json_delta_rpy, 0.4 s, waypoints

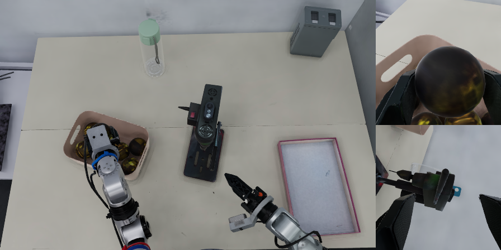R 265 -49 231, 69 70 -18, -1 26 97, 68. L 417 312 143, 83 34 -45, 38 -93 0, 57. Camera 55 58 1079, 39 0 -92, 3 -100 1

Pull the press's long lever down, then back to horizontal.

{"right": {"position": {"x": 0.3, "y": -0.5, "z": 0.6}, "rotation": {"roll": 0.0, "pitch": -0.2, "yaw": -0.2}}, "left": {"position": {"x": 15.0, "y": 42.7, "z": -55.9}, "rotation": {"roll": -5.4, "pitch": 13.3, "yaw": 8.9}, "grip": 0.61}}
